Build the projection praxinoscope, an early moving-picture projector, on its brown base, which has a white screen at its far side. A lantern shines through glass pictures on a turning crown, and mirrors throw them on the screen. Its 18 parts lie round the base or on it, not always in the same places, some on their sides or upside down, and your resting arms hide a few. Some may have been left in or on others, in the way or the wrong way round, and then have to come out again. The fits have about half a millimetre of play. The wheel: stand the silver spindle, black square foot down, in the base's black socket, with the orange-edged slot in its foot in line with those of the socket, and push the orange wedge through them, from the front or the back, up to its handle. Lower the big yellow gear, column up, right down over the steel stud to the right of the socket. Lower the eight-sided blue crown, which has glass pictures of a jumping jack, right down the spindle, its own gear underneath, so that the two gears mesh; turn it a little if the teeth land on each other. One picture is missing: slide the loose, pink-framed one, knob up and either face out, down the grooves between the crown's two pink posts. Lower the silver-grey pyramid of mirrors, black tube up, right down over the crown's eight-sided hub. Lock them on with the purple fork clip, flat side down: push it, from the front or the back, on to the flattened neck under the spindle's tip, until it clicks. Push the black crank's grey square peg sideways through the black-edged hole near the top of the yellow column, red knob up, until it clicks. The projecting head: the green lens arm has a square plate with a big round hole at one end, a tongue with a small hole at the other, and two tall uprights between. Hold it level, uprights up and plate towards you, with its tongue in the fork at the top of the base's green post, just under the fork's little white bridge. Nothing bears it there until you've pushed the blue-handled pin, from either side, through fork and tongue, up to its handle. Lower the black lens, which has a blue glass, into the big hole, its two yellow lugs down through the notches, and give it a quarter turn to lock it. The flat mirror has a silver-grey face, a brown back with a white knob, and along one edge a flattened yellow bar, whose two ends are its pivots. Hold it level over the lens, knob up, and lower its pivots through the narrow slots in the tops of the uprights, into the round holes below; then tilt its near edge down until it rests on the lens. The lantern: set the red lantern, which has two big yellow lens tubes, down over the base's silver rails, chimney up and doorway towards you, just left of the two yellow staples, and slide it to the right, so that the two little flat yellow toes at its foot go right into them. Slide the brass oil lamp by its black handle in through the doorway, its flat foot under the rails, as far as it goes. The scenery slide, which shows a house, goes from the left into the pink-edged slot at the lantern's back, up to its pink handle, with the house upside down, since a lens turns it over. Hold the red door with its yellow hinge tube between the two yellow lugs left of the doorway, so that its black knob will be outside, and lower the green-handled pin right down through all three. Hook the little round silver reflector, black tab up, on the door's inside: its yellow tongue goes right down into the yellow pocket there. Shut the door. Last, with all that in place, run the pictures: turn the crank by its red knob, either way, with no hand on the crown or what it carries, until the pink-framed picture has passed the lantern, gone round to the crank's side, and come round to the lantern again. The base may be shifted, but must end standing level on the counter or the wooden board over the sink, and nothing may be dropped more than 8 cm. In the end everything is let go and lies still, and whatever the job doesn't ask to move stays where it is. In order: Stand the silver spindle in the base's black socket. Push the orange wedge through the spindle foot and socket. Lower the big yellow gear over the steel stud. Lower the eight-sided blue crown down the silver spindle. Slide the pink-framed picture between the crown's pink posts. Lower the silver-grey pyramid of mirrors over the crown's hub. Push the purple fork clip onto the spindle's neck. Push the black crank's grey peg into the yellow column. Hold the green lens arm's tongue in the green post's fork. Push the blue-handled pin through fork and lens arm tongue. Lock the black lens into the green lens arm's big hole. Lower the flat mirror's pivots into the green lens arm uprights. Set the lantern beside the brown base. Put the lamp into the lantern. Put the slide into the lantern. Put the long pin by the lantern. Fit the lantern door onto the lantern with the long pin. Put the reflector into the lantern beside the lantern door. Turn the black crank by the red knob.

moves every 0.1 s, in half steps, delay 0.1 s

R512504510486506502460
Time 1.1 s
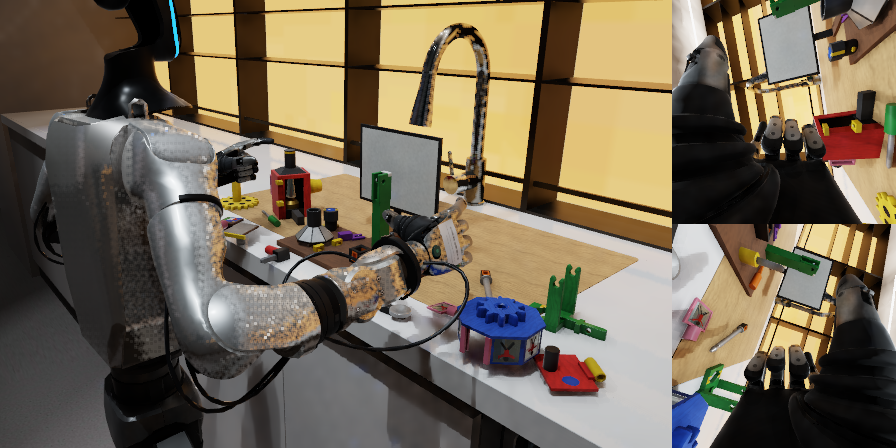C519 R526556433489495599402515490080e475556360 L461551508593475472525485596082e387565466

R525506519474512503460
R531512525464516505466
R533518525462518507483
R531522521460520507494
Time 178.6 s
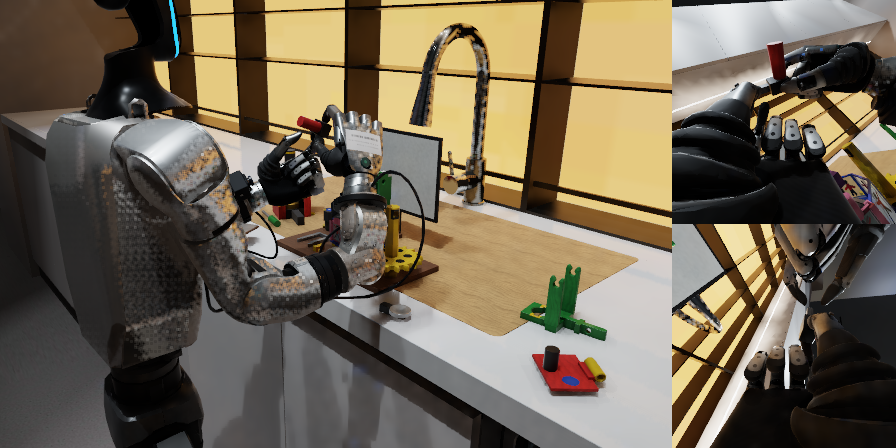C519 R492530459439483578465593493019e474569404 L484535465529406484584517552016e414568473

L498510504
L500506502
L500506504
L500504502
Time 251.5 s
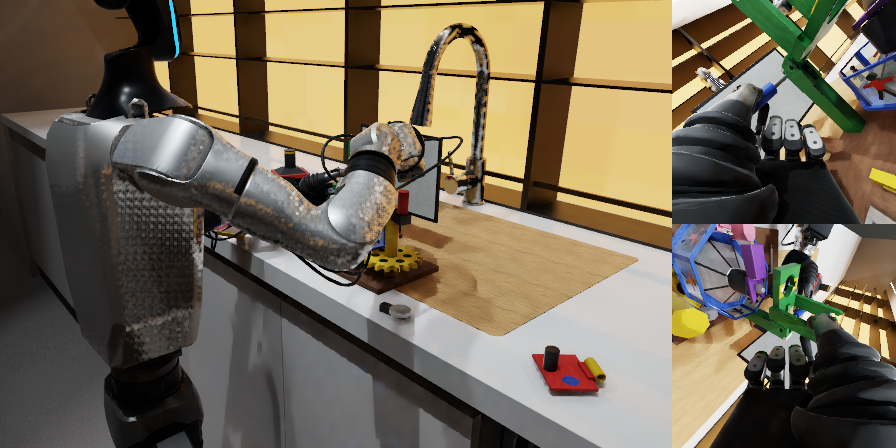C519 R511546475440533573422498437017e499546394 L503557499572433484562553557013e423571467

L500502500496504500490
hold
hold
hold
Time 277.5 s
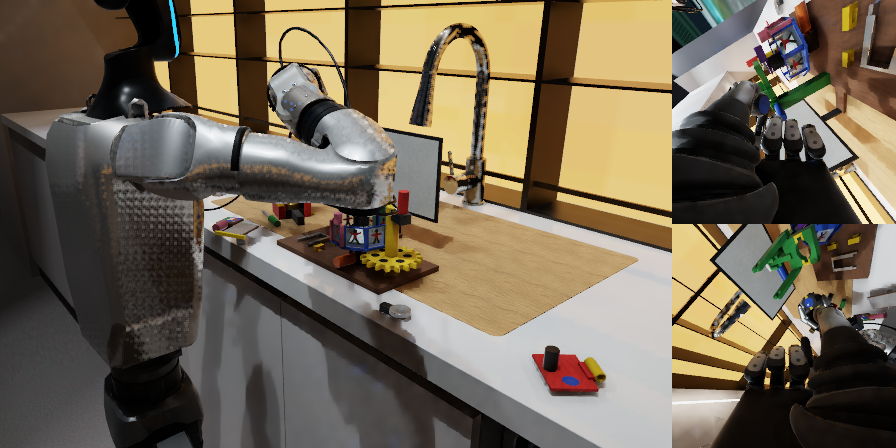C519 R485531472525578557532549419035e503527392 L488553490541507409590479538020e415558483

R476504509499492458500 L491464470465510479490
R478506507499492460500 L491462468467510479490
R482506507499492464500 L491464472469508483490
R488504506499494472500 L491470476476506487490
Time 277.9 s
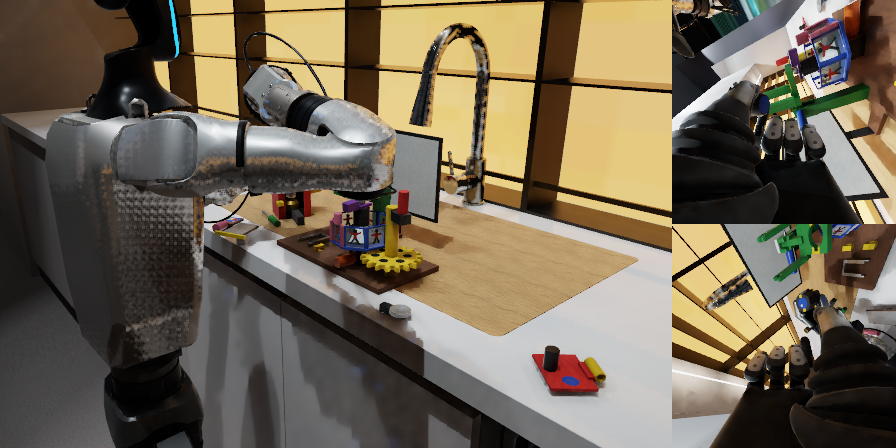C519 R480531473539571559549538422035e504525396 L487547485535483408589475538020e415561480

R496504506499498484500 L491476480482504489490
R502502504500502494500 L493480482486504490490
R506502502 L494484486488504494490
R506500502 L494486488490502494490
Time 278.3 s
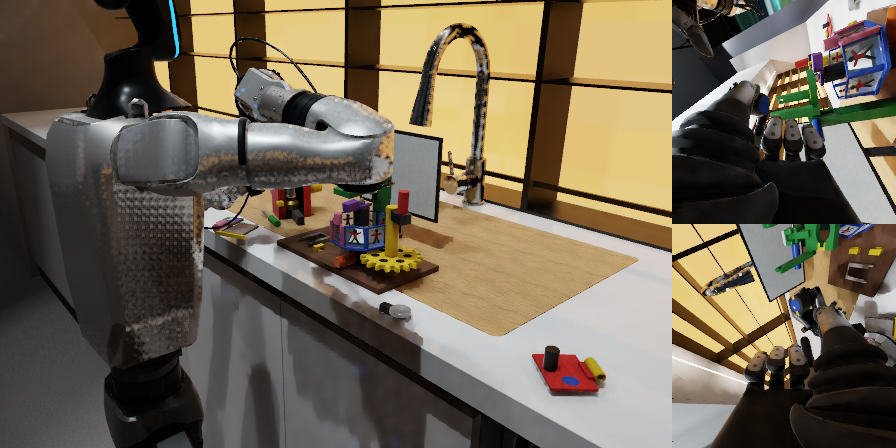C519 R479532473543569559553534422035e503524397 L486543482532473409589474538020e414563479

R506498502 L494490488492502496490
R506498504 L496490488492502494490
R506500504 L496490488492504496490
R506500502 L496494492494502498490
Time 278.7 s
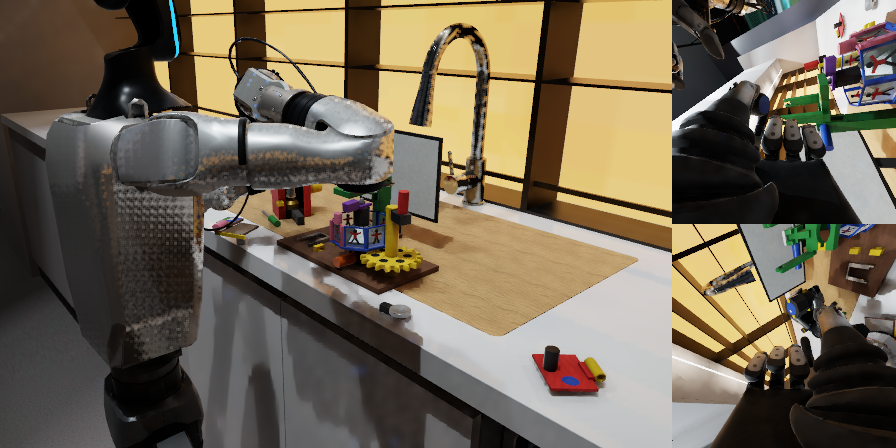C519 R479532473543568559553534422035e503524397 L486541480529467410588473539020e414564478

L496498496
L496502498
L496504498
L496504498
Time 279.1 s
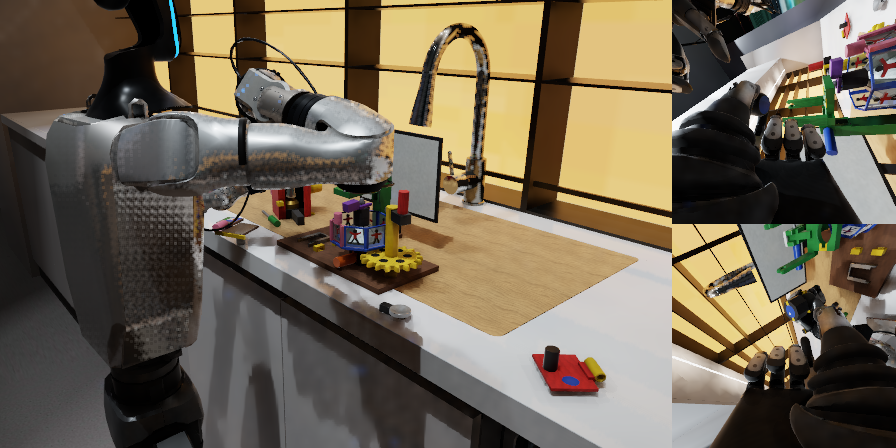C519 R479532473543568559552534422035e503524398 L486540480529465411588473539020e414565478

L496504500
hold
hold
hold
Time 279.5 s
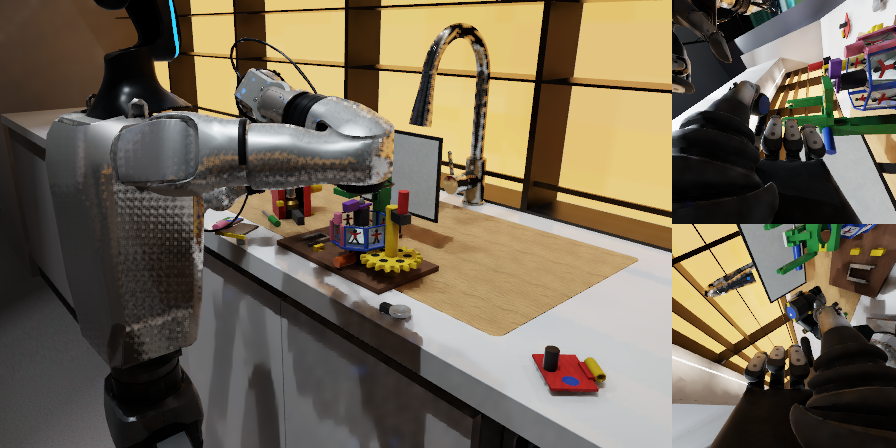C519 R479532473543568559552534422035e503524397 L485541480529465411588473539020e413565477

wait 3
R508496506494498502500
R516494509490496504500
R516498511490496504500
R514502514494496504500
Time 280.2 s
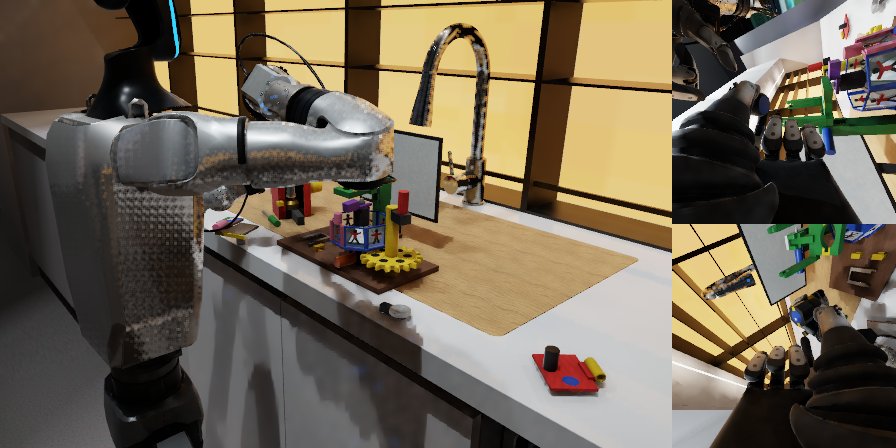C519 R482532474543571556552532421035e503523397 L485541480529465411588473539020e413565477

R512504514
R510506514
R506506510
R504506510
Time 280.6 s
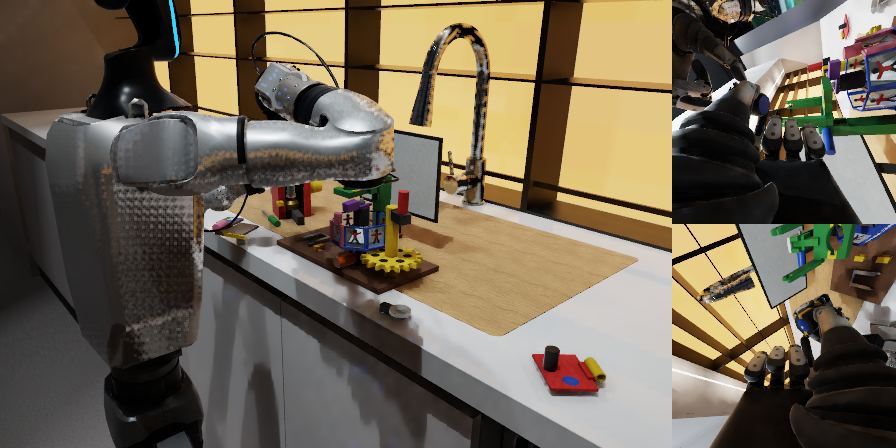C519 R485532476542572556552532420035e503523397 L485541480529465411588473539020e413565477

R506506510
R504504508
R506504508
R506506508
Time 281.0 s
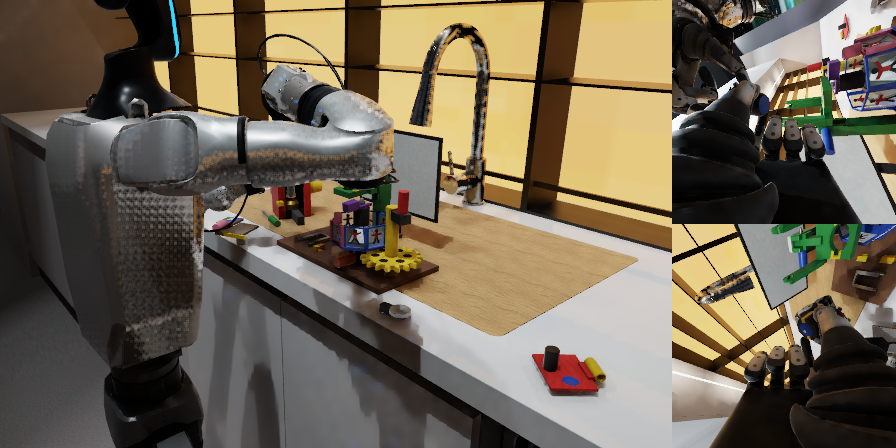C519 R486533478541572556552532421035e503523397 L485541480529466411588474539020e413565477

R504504506
R500504504
R498502502
R496500502
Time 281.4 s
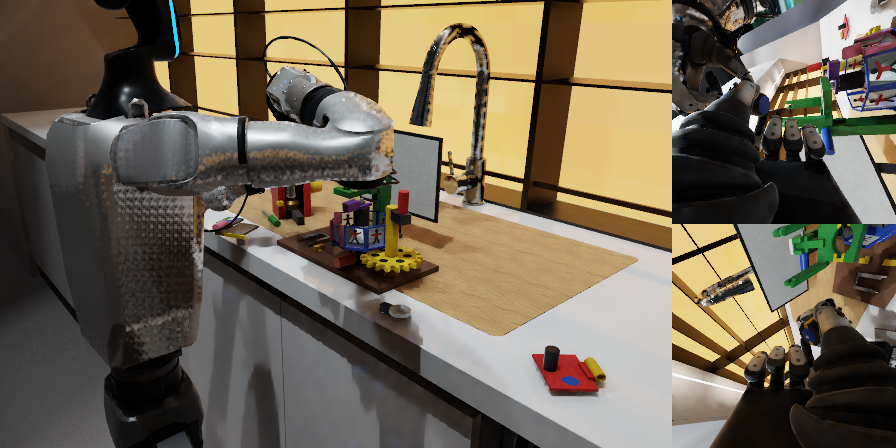C519 R488534479541572555552531420035e503523398 L485541480529466411588474539020e413565477

R494500502500498500462
R494500502500498500462
R498498500500500498476
R498500500500500500476
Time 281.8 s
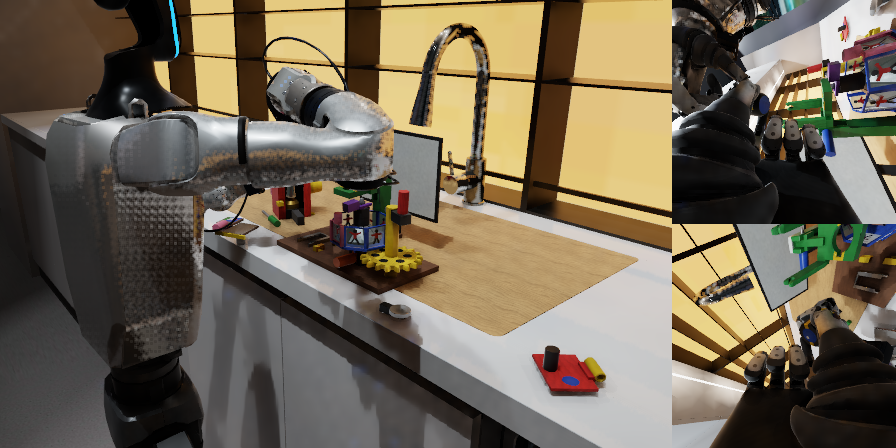C519 R488534479541572556552532421027e503523398 L485541479528466410589473538020e413565477

R498500500500500500476
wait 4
L500498500500500500520
L498500500500500500520
L496502504500500500512
L494506500
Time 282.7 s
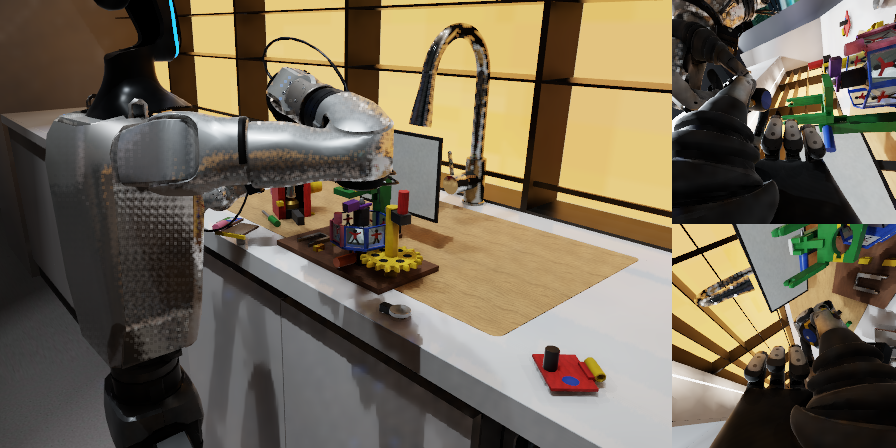C519 R488534479542572555552531420027e503523398 L485541480530465411588474540031e413565477

L492508510
L491508516
L492506512
L492504508
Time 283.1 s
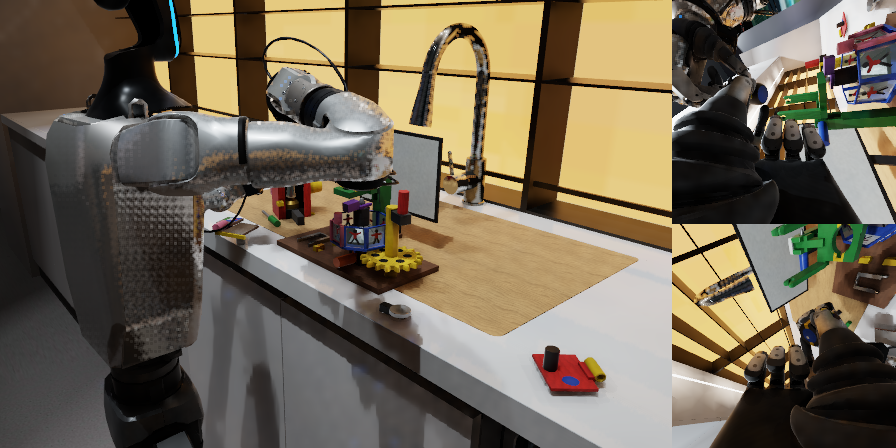C519 R488534479541572555552531420027e503523398 L484542483530465411588474540031e413564478

L492502508
L492504508
L492504508
L494504508
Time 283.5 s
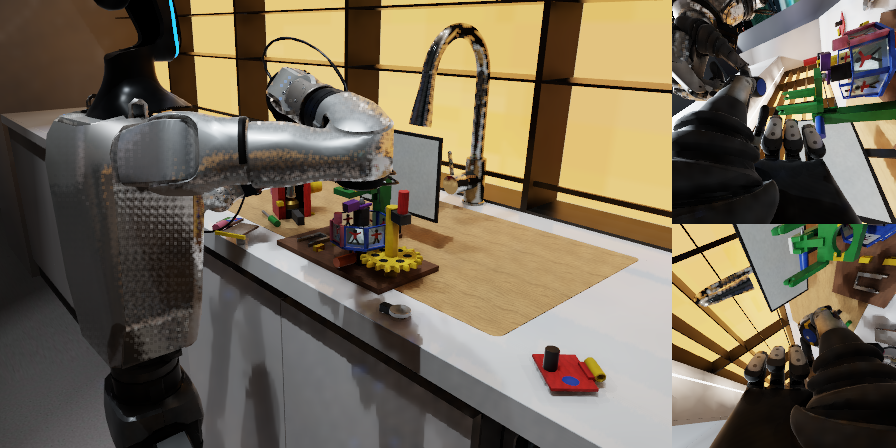C519 R488534479541572555552531420027e503523398 L483543486530465411588474540031e414564478

L496502504
hold
L498498496
L498498494
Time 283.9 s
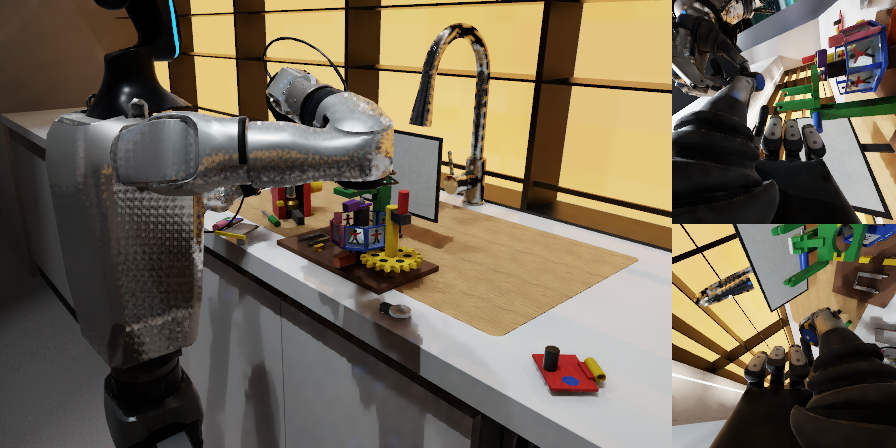C519 R488534479541572555552531420027e503523398 L482544487530465411588474540031e414564478

L498498492
L498498492
L500498492
L500498492
L500500496
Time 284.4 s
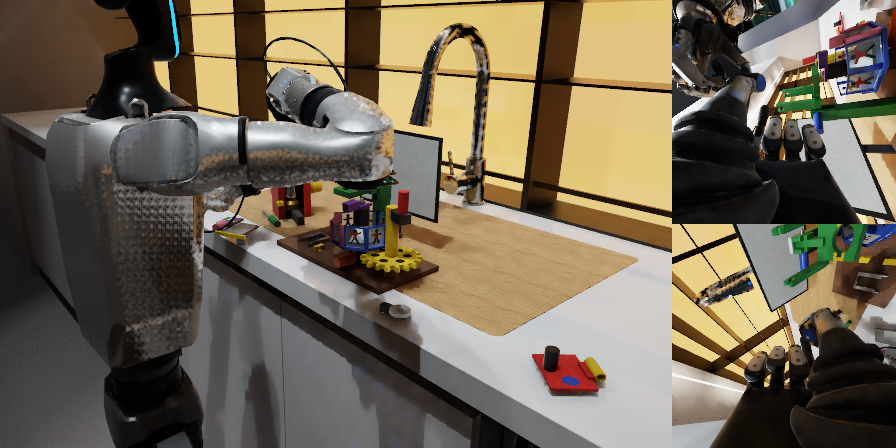C519 R488534479541572555552531420027e503523398 L482544487529465411588474539031e414564478

hold
hold
hold
hold
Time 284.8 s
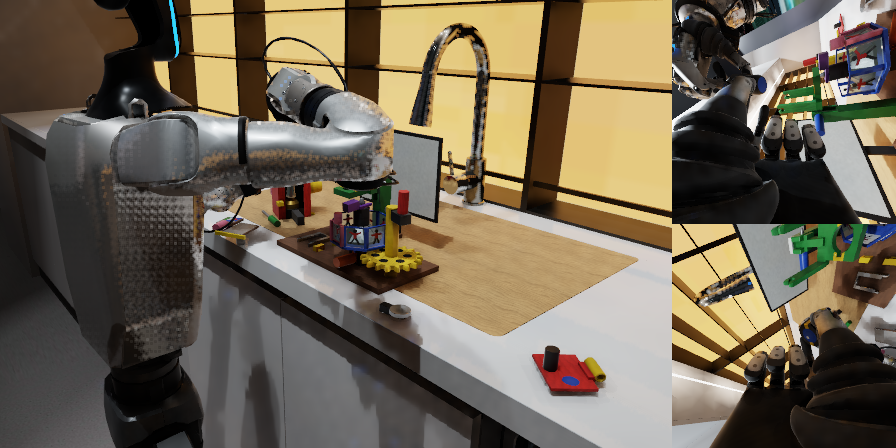C519 R488534479541572555552531420027e503523397 L482544487528466410588473538031e413564478

R518504491498506500490 L483496517500488500500
R535508485494514500490 L465490533498476500500
R549518476490524502490 L450484548498464500500
R551528474486530504490 L448478556498460500500
R547530476486536504490 L448478556500456500500
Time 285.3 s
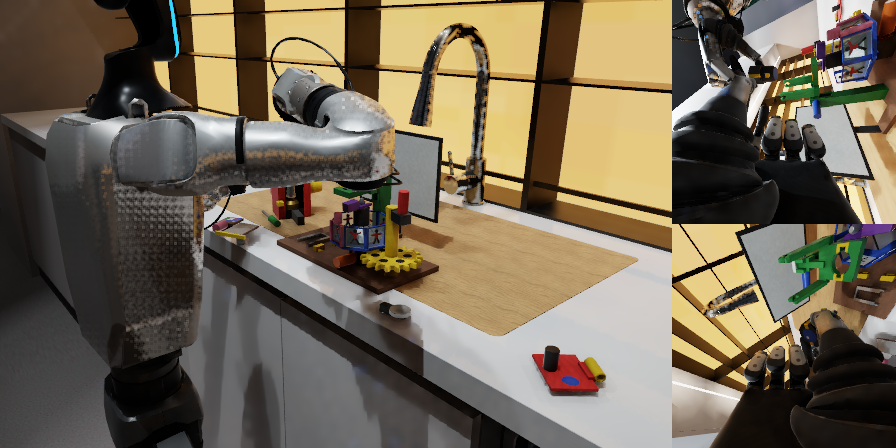C519 R494535476546574549545528415027e503523396 L476543492542465416582475551031e406564478

R539530481486536504490 L450480556500456498500
R538534493486536504490 L454482550500456498500
R540538503486536502490 L458484547502456500500
R536534513490530500490 L463486543502456502500
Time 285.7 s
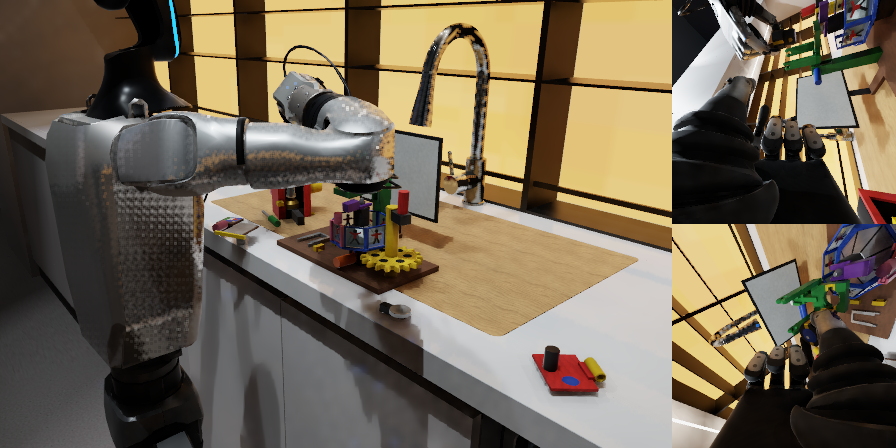C519 R500541474552579532526522406027e503524397 L467541501562464431566476572031e396563475

R535526515494522500490 L465488541502454502500
R522514509498512498490 L469490537502454502500
R514504504498508498490 L469490535502454504500
R506500500 L471490533502456504500
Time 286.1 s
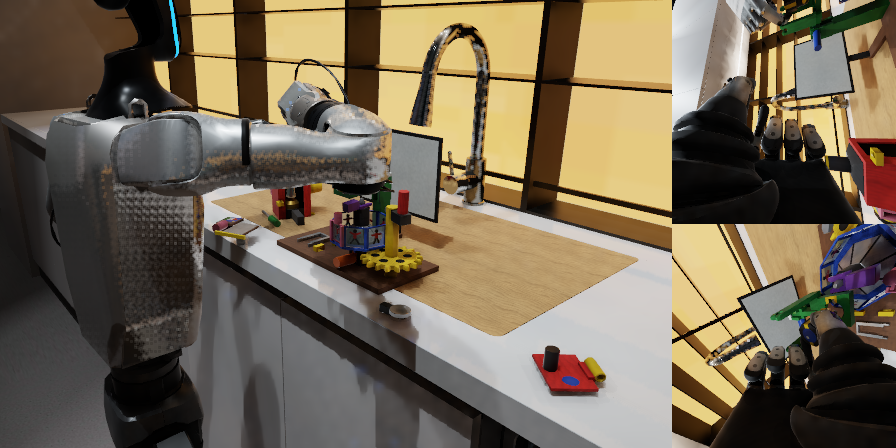C519 R504545475555581523515518403027e503525401 L461539508579463450544478587031e390563472

L471492531502460504500
L477494525504470504500
L481498521502476504500
L483500519502480504500
